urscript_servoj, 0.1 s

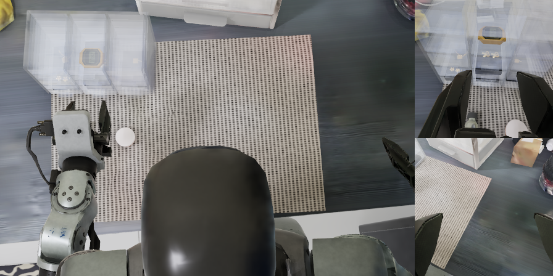R joints 10 -38 -69 -49 16 75 85, 174 -273 242, 74 35 -58, 40 -91 -4, 82. L joints 13 26 5 -45 -32 39 12, 258 183 120, 90 -5 -43, -6 -100 1, 42. Camera 30 13 1043, 18 -1 -98, -6 -100 0
servoj([0.1692, -0.6693, -1.1959, -0.8576, 0.2750, 1.3075, 1.4816]) # right
rq_move(0) # right
servoj([0.2216, 0.4549, 0.0842, -0.7828, -0.5565, 0.6802, 0.2018]) # left
rq_move(125) # left

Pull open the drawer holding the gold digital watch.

servoj([0.1732, 0.4602, 0.0651, -0.7179, -0.5418, 0.6664, 0.1923]) # left
rq_move(123) # left
